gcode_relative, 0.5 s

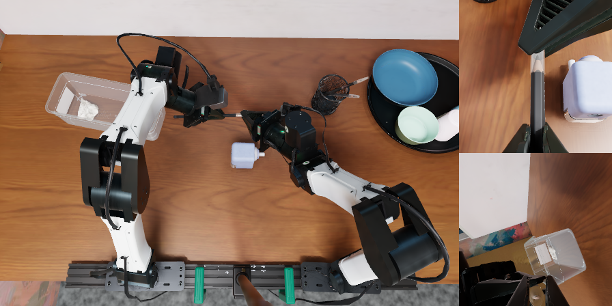R 394 -2 154, 65 69 -32, -37 -7 -92, 9. L 397 66 147, -1 -76 -65, -100 0 2, 7. Camera 32 43 895, 33 0 -94, 1 -100 1

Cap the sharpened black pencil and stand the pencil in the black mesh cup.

T1 G91 G1 X0.5 Y11.7 Z-1.5 A0.9 B0.4 C0.1 S0.0
T2 G91 G1 X0.8 Y-26.3 Z1.4 A0.1 B0.0 C0.0 S0.0
